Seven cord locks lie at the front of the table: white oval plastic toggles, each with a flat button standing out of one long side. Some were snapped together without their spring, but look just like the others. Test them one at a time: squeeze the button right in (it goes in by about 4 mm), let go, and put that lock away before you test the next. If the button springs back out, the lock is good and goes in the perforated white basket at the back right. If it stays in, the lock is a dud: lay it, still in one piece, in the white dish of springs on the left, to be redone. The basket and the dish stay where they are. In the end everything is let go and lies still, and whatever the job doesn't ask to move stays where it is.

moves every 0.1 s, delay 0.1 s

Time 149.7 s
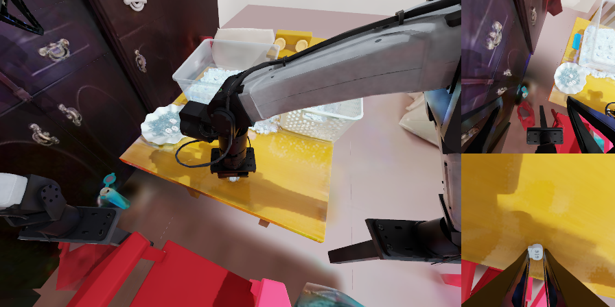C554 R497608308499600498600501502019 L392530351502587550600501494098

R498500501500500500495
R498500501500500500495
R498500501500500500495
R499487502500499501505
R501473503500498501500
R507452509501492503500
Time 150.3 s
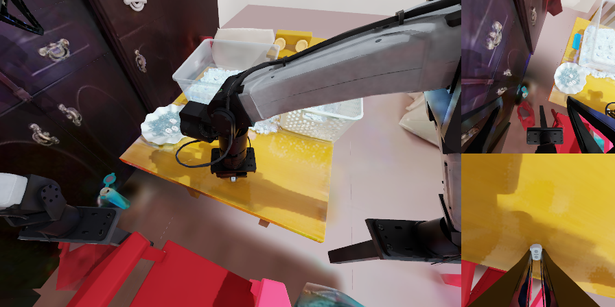C554 R498607308500600498600500502015 L392530351502587550600501494098

R512432517503486505500
R523424527504482506500
R532427536504480506500
R537446536503480504500
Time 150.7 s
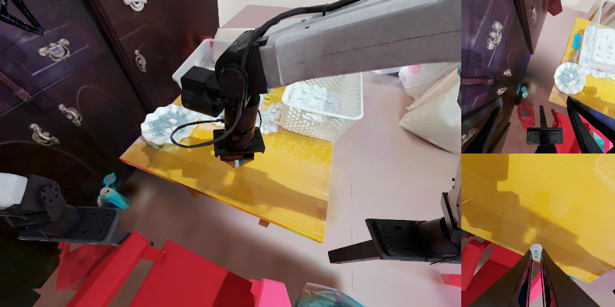C554 R501591313494600501599506513015 L392530351502587550600501494098

R536462532502481501500
R532472526502481501500
R522480516501484501500
R522479518502484503500
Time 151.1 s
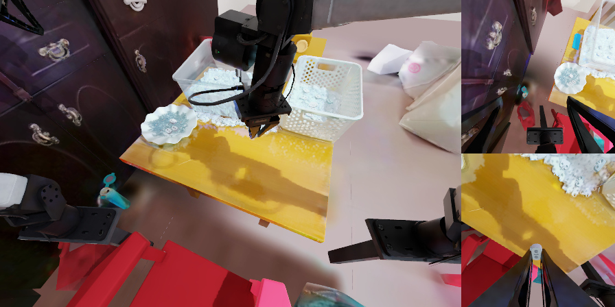C554 R512579324492600503596507526015 L392530351502587550600501494098

R525480521502484503500
R530480527502484503500
R525484522502487503500
R525487521502486503500
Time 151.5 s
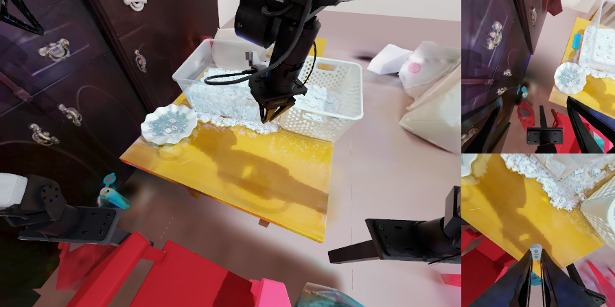C554 R519574332489599505592508537015 L392530351502587550600501494098

R525489521502485503500
R528488525502484503500
R524490522502487503500
R524491522503486503500
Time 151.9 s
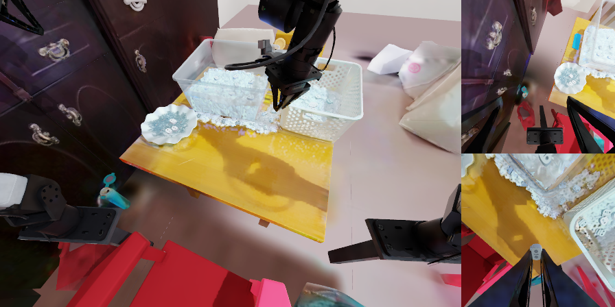C554 R528572340488599506588508546015 L392530351502587550600501494098

R524490523503484504500
R527490526504483505500
R522491522503486505500
R522493523504486505500
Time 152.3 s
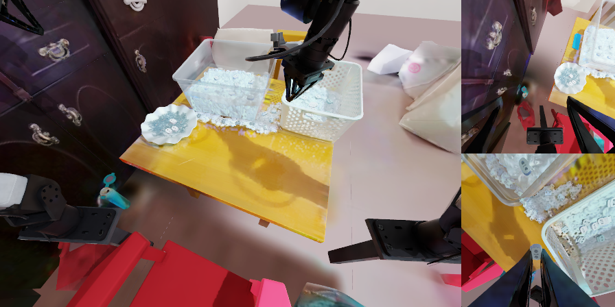C554 R537572348486599506583508555015 L392530351502587550600501494098

R521494524505485505500
R523496529505484506500
R519496525504487505500
R519499528505486505500
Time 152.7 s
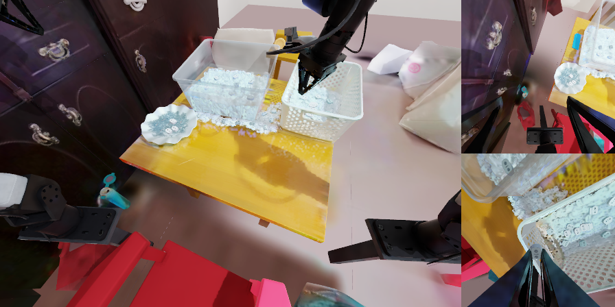C554 R547572355484598506577509564015 L392530351502587550600501494098

R517503530506484505500
R519507535506483506500
R515509530504486505500
R516512531505486505500
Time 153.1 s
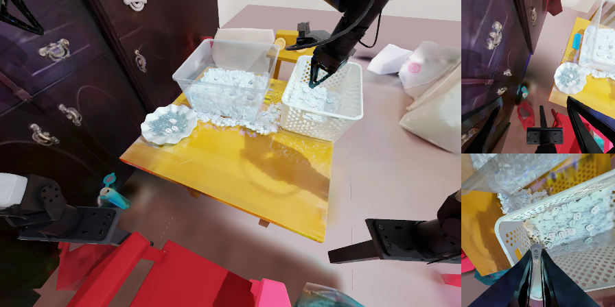C554 R555572363481598508569508572015 L392530351502587550600501494098

R516513531505485505500
R518515535506484506500
R515513531505487505500
R515517530506487505500
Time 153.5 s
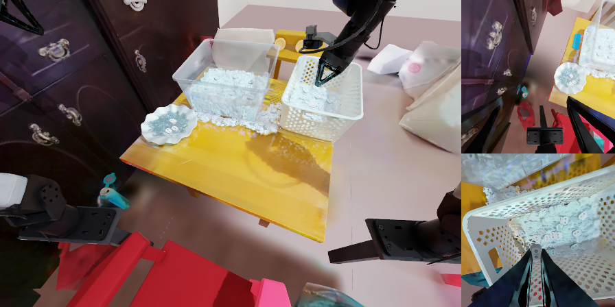C554 R563577370478597509561507579015 L392530351502587550600501494098

R513521529506485505500
R515525532507484506500
R512522527505487505500
R510524524506488505500
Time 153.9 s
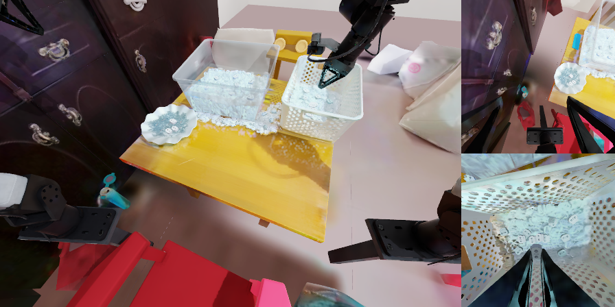C554 R569583377475596510552505585015 L392530351502587550600501494098

R505522521506489505500
R503523519506489505500
R502527514504490505500
R503525510502493504500
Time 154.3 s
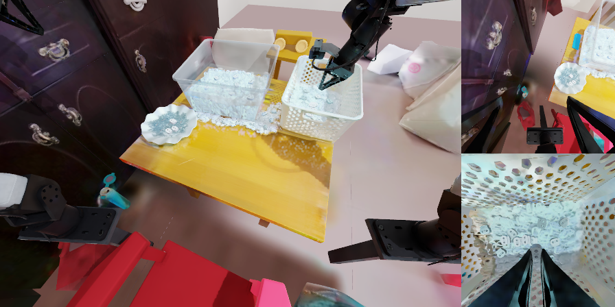C554 R572588382473595513545500589015 L392530351502587550600501494098

R502523508501495504500
R499520507500496504500
R498519505500497504500
R498520503499498504500
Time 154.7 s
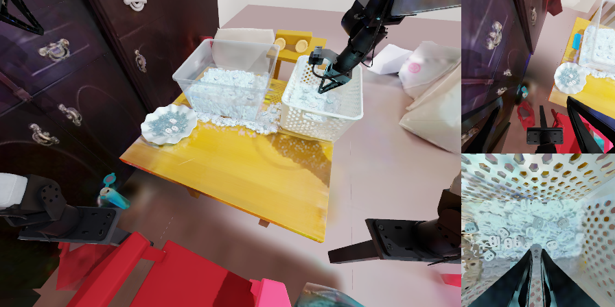C554 R573593384472595514541499591015 L392530351502587550600501494098

R499520502499498504500
R499519503499498504500
R500519503499498504500
R499517503499499504500
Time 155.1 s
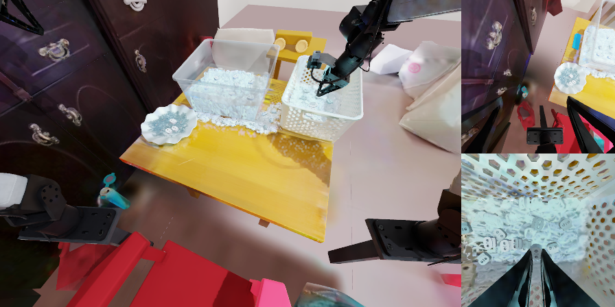C554 R574596384472595514540498591015 L392530351502587550600501494098

R499514502498499503500
R499511501498499503500
R498510501498499503500
R498509501499499503500
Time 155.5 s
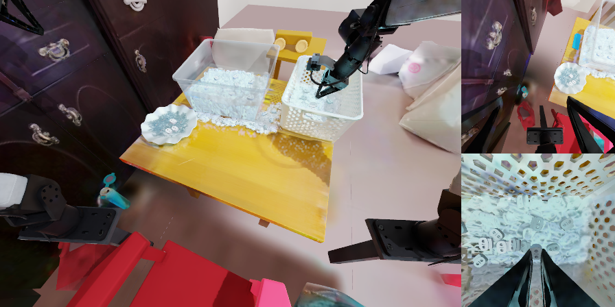C554 R574597385472595514540499591015 L392530351502587550600501494098

R498509501499499503500
R499509501498499503500
R499509501498499503500
R498508501498499503500
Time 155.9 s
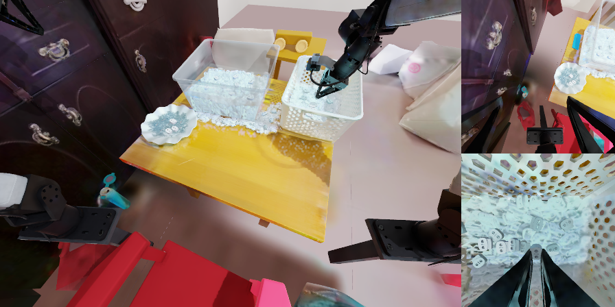C554 R574598385472595514540498591015 L392530351502587550600501494098

R498509501498499503500
R499508501498499503500
R499508502499499503500
R498508502499499503500
R498508502499499503500
R499509501498499503500
R499509501498499503500
R498509501498499503500
R499509501498499503500
R499509501498499503500
R499508501498499503500
R498508501498499503500
R498509501498499503500
R498508502499499503500
R499508502499499503500
R498509501498499503500
R499509501498499503500
R499513501498499503500
R499517501498499503500
R498517501498499503515
R499515500498499503515
R499513500498499503510
R499511500498499503500
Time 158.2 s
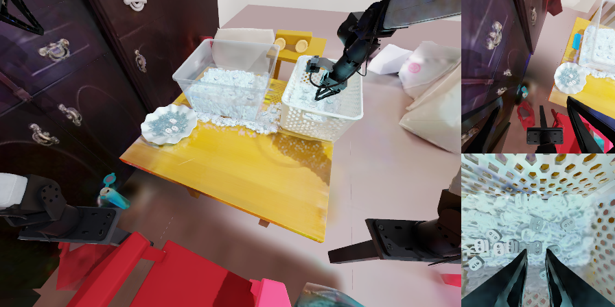C554 R574599385472595514540498591029 L392530351502587550600501494098

R499510500498499503500
R499511500498499503500
R499497500498499503508
R499483500498499503508
R499462499499499503512
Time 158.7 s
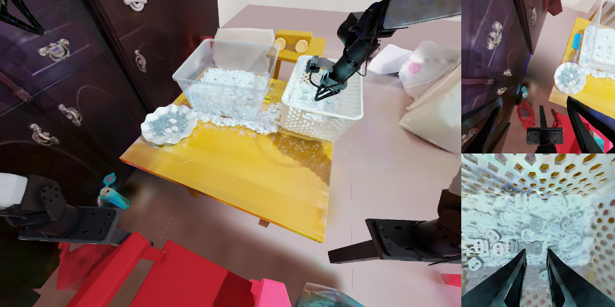C554 R574599385472595514540498591034 L392530351502587550600501494098

R499444500499499504508
R500434495499499503513
R500429490499499503509
R501439485497499503512
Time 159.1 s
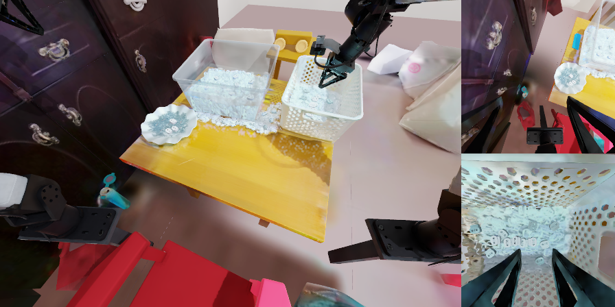C554 R573584387471594516540497591049 L392530351502587550600501494098

R501447483496499503508
R501465484496499503505
R501483487496499503500
R501497489495499503500
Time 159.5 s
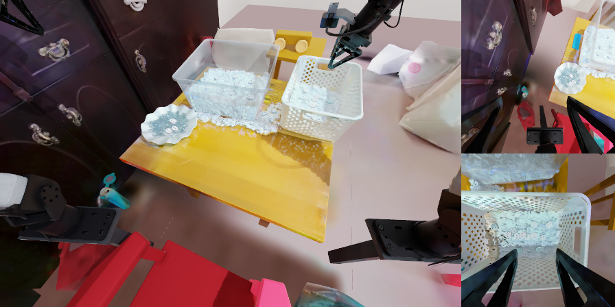C554 R574569386471594517540496591059 L392530351502587550600501494098

R500497493497499503500
R500497496498499503500
R499496498499499503500
R499496499500499504500
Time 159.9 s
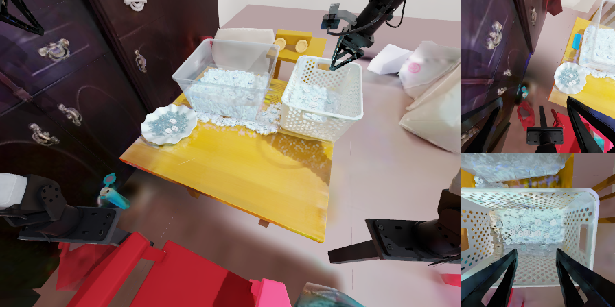C554 R574569383472595514540499591059 L392530351502587550600501494098

R499496500500499504500
R499496500500499504500
R499496500500499504500
R499496500500499503500
R499496500500499503500
R499496500500499503500
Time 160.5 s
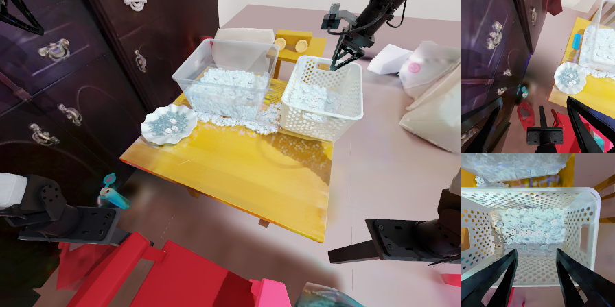C554 R574569383471595513540500591059 L392530351502587550600501494098

R499496501501499503500
R499496501501499503500
R499496501
R499496501
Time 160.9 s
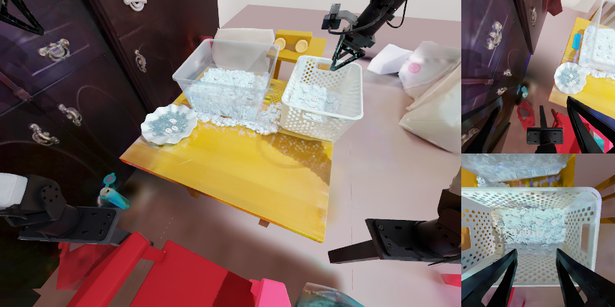C554 R574569383471595513540500592059 L392530351502587550600501494098

R499496501
R499496501
R499496501
R499496501
R499497501
R499497501
R499497501
